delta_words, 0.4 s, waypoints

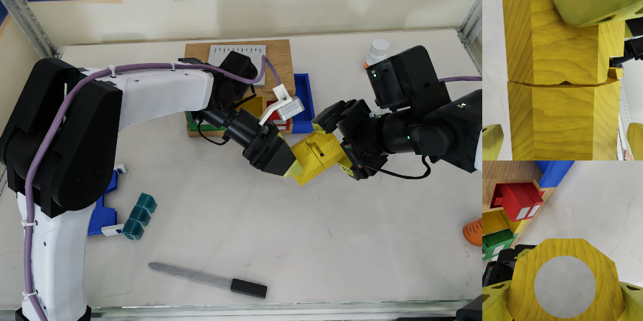R 133 486 342, -43 79 45, 56 62 -55, 64. L 69 515 323, 80 45 -41, 1 -68 -73, 86. Camera 619, -4 84 54, 100 5 0

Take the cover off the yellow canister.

R up 1 close 41 L right 0 close 59
